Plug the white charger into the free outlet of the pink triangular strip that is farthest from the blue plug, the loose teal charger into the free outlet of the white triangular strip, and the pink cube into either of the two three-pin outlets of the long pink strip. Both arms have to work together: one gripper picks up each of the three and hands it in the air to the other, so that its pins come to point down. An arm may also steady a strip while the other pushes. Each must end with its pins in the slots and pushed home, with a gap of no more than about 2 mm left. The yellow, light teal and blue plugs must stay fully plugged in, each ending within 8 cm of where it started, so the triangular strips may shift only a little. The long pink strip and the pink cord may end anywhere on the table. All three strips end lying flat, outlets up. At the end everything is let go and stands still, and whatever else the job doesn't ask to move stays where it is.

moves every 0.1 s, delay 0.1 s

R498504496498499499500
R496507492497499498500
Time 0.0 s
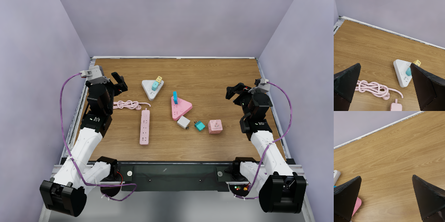C562 R581682379501518598592537492082 L439661380490509599595472512082

R491516481493497495500
R487523472490496492500
R489519476492496492500
R490524474490496491500
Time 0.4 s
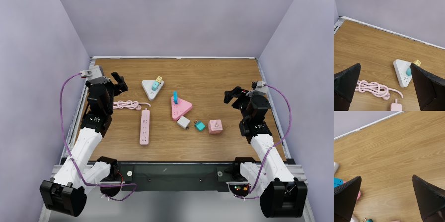C562 R578685374498523597594534494082 L439661380490509599595472512082

R492529473488497490500
R488534469486496489500
R487535465485496488500
R490535465485497487500
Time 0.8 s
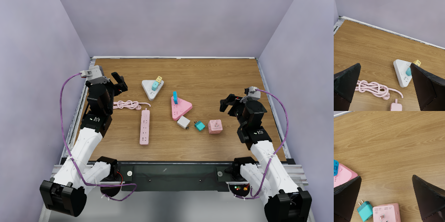C562 R573692367494532594596527497082 L439661380490509599595472512082

R492536465485498487500
R494537465484498487500
R495537465484498487500
R497534467485499487500
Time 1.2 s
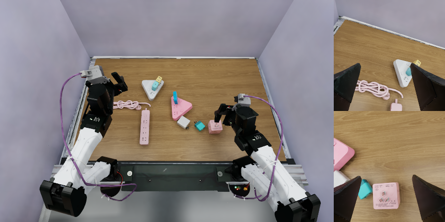C562 R567700357491545589599517501082 L439661380490509599595472512082

R501526475489501490500
R503523479491502491500
R504519482493504493500
R501517483493503494500
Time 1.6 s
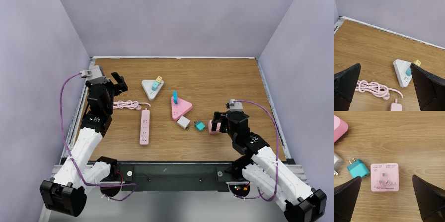C562 R564708349492555583600507505082 L439661380490509599595472512082

R501514485494503495500
R504512488495504496500
R504509491497504497500
R503508492497504497500
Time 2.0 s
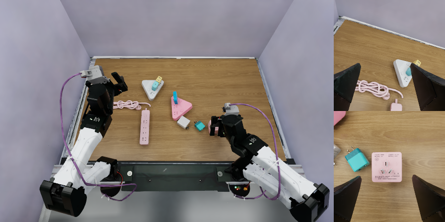C562 R562711345492560580600504507082 L439661380490509599595472512082

R503508492497503497500
R503509492497503497500
R503509493497503497500
R503507495498503497500
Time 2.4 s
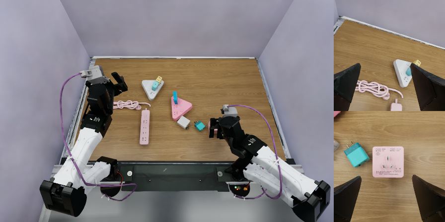C562 R561712343493561579600502507082 L439661380490509599595472512082

R504506496498504498500
R505504498499504498500
R506503499499504499500
R505502499499503499500
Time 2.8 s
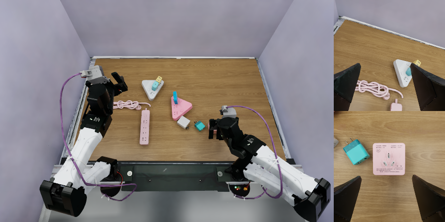C562 R561713342494563578600501507082 L439661380490509599595472512082

R505502499499503499500
R504502499
R503502499
R503502499
R503502499
R504502500
R504502500500503499500
R504502500500503499500
R503502499
R504502500500503499500
R504502500500503499500
R504502500500503499500
R504502500500503499500
R504502500500503499500
R504502500
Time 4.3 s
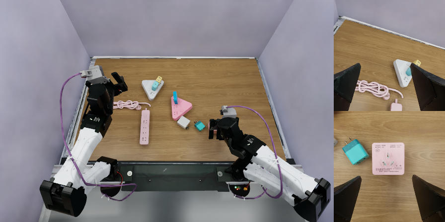C562 R562714342494563578600501506082 L439661380490509599595472512082

R503502499
R502501499
hold
hold
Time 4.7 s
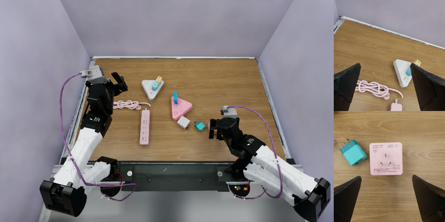C562 R562714342496563578600501505082 L439661380490509599595472512082

hold
R500504501
R500507504
R499514510
R497516516501499501500
R495510516502498502500
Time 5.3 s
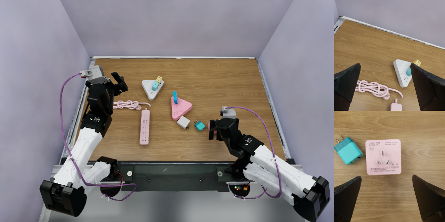C562 R563718342499565576600499503082 L439661380490509599595472512082

R491506517503496503500
R489502518504495504500
R490502519504495504500
R491502517504495503500
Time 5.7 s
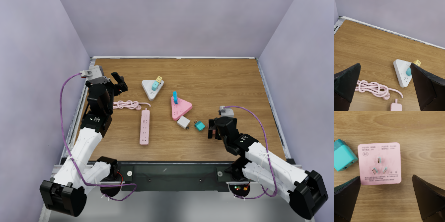C562 R564723345500566575600498502082 L439661380490509599595472512082

R490500515504495503500
R490499515504495503500
R491499515504496503500
R493499513504496502500
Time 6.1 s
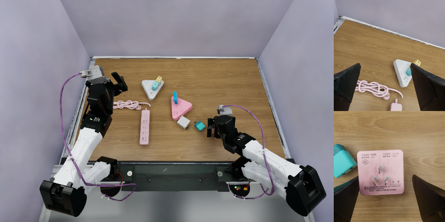C562 R563726348499566575600498503082 L439661380490509599595472512082

R493498512504496502500
R493497512504496502500
R494496510503497502500
R494496508503497502500
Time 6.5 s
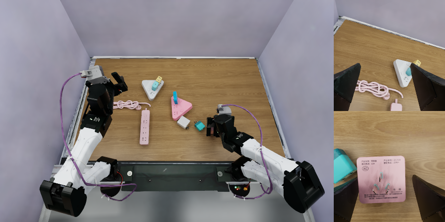C562 R563727350499566575600498503082 L439661380490509599595472512082

R495495506503497502500
R495494506503497502500
R495495505502497502500
R495495505502497502500
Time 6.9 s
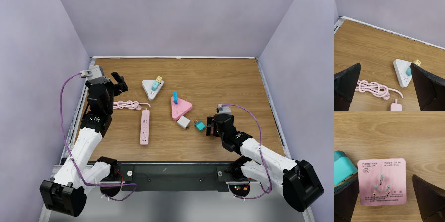C562 R563727350498566575600499503082 L439661380490509599595472512082

R496495505502497501500
R496495505502497501500
R496495505502497501500
R496495505502497501500
R496495505502497501500
R496495505502497501500
R496495505502497501500
R496496504502498502500
R497496503
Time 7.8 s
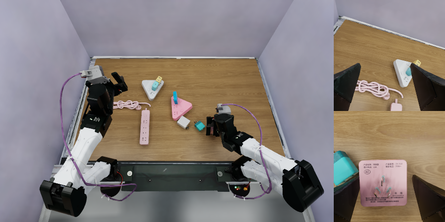C562 R562727351497565576600499505082 L439661380490509599595472512082

R498497502
R498498502
R498498502
R499498502
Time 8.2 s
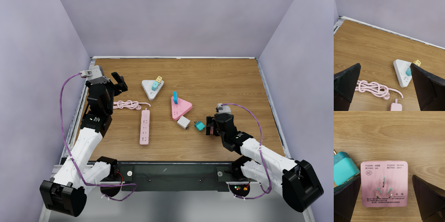C562 R562726351496565576600500506082 L439661380490509599595472512082

R499498501
R499498501
R499498501
R499498501
R499498501
R499498501
R499498501501500500460
R499498501501500500460
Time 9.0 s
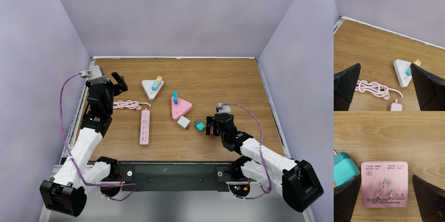C562 R562726351496565576600500506077 L439661380490509599595472512082

R499498501501500500460
R500498501501500500460
R500498501501500500460
R500498501501500500460
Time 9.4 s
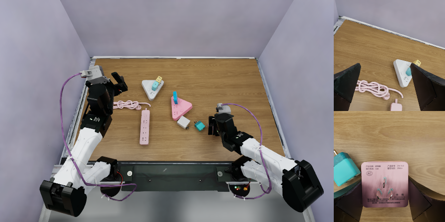C562 R562726351496565576600500506059 L439661380490509599595472512082

R499494501 L505502497500501498500
R499490501 L510504494500502496500
R497482501498501502490 L522508486500505491500
R495474502496502503490 L531512480500507487500
R493474503497502504490 L525510482500505488500
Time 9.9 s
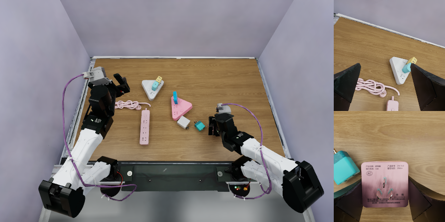C562 R562725351496566575600499506059 L443663378494510599595469508082

R490474502495503507490 L526510481500504487500
R490481498491503508490 L527512481499504486500
R488480496488504509490 L532516478499505484500
R485479498487505510490 L535515476499506483500
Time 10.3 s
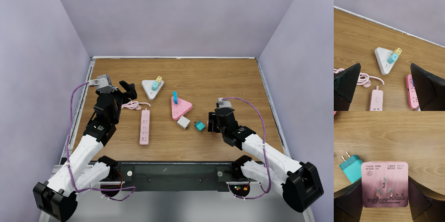C562 R559718352494568573600504506059 L453666371504510599591458501082

R483480497485506511490 L533514477499505482500
R484483495484506512490 L532512478499504482500
R484485494483507512490 L532512479500504481500
R484485493483507513490 L532509479501503480500
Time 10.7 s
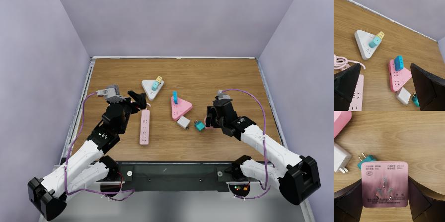C562 R554712353490575565599513501059 L466672363516512598584446494082

R483486493483506512490 L532507480502503479500
R483485494483506513490 L532504480502503479500
R482485493483506513490 L532502481502503478500
R482485493483506513490 L532502481502503478500
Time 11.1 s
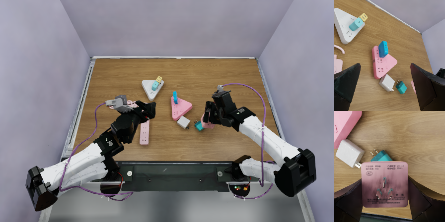C562 R550708353484582554597522495059 L477677354526511596574434488082

R481485493482506512490 L533504482501503478500
R482485493482506512490 L534505482501503478500
R482485492482507512490 L534505482501503478500
R480484491481507514490 L534503481501504477500
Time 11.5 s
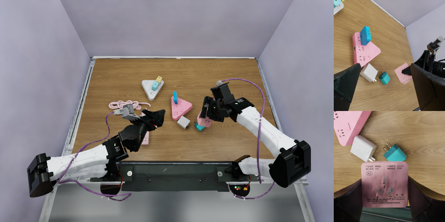C562 R545705354478587544594530487059 L489681347534507594562423483082

R478483490479507515490 L534500480501504476500
R482485491482506512490 L523493487502502479500
R480484491480507513490 L517490491502501481500
R478483490478507514490 L511488494501500483500
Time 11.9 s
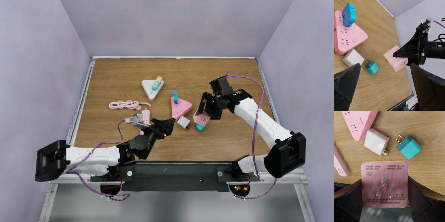C562 R540701354470590532590538478059 L500687340542504591550416480082

R475481490476508516490 L506490496501500487500
R473480491475508517490 L504493497500500491500
R473480488473508518490 L500495499500500494500
R472479487473508519490 L499497499500500496500
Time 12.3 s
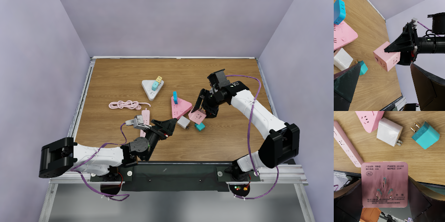C562 R534698355460590519583544466059 L502684339541499591541411480082

R472479488472508519490
R471478487472508519490
R471477488472508519490
R471476488472508519490
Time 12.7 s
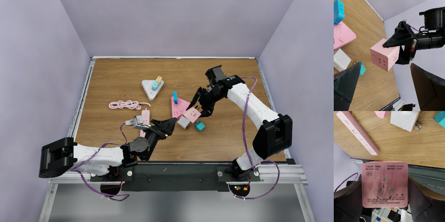C562 R526695354448585504573548452059 L502684339541498591540410480082

R471476489471508519490
R471477490471507519490
R478479491476506515490
R479480491478505515490
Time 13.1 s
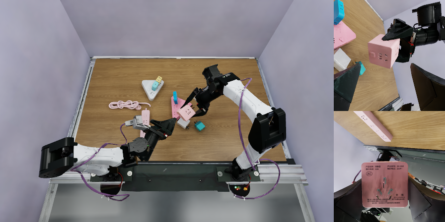C562 R519693354436576492563546438059 L502684339541498591539410480082

R480479492480505514490
R480480493480505514490
R484483494483504512490
R485485494484503511490
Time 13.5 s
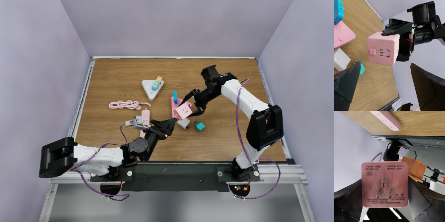C562 R515691354429569486556543429059 L502684339541498591539410480082

R486486493485503511490
R485488492484503511490
R486490491484502510490
R487492490483501509490
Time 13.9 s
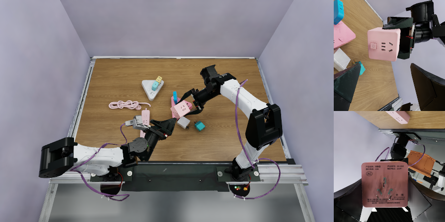C562 R513689355424563485550543425059 L502684339541498591539410480082

R488492490484501508490
R491493490486501507490
R493493490487500506490
R495493490489500505490
